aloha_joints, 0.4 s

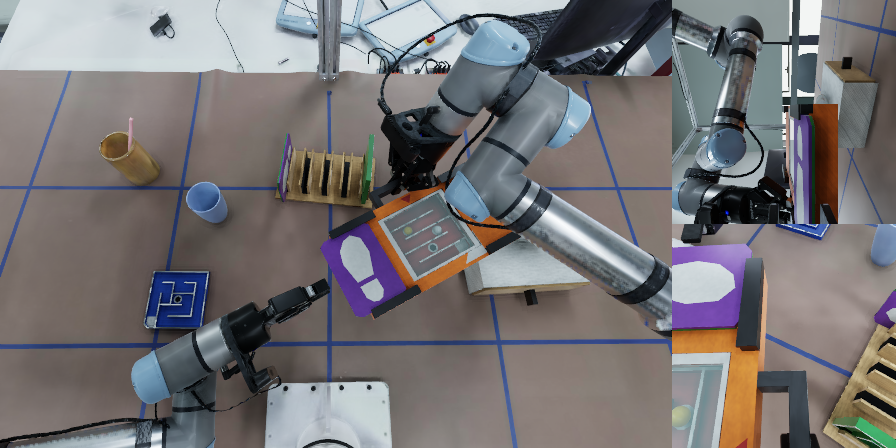R joints 49 -52 90 -86 144 -60, 506 -143 199, -23 31 -92, 89 45 -7, 16. L joints -6 -116 -82 -206 -66 87, 293 9 219, 46 -89 0, 0 0 -100, 35. Camera 191 -3 820, 35 -2 -94, -2 -100 2
[-0.101, -2.032, -1.427, -3.596, -1.144, 1.524, 0.40, 0.859, -0.905, 1.576, -1.493, 2.506, -1.039, 0.18]

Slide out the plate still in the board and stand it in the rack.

[-0.113, -2.130, -1.278, -3.702, -1.144, 1.526, 0.40, 0.859, -0.905, 1.576, -1.491, 2.505, -1.038, 0.00]
